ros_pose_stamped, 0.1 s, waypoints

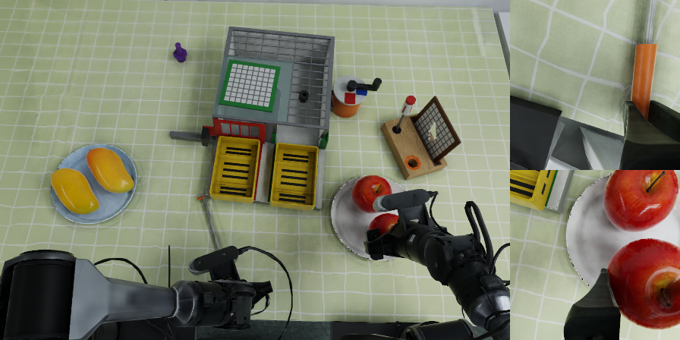R 191 -251 75, 36 9 -93, 23 -97 0, 75. L 69 46 18, 13 5 -99, 35 -94 0, 16. Camera -6 0 850, 38 2 -92, 4 -100 0
right_pose: {position: {x: 0.1909, y: -0.2509, z: 0.0752}, orientation: {x: -0.975, y: -0.114, z: -0.188, w: 0.024}}
right_gripper: {position: 0.0749}
left_pose: {position: {x: 0.0689, y: 0.0462, z: 0.0177}, orientation: {x: -0.982, y: -0.177, z: -0.070, w: 0.013}}
left_gripper: {position: 0.0158}

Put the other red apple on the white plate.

right_pose: {position: {x: 0.1963, y: -0.2518, z: 0.0694}, orientation: {x: -0.974, y: -0.107, z: -0.197, w: 0.025}}
right_gripper: {position: 0.0636}
left_pose: {position: {x: 0.0691, y: 0.0462, z: 0.0172}, orientation: {x: -0.981, y: -0.179, z: -0.072, w: 0.015}}
left_gripper: {position: 0.0000}
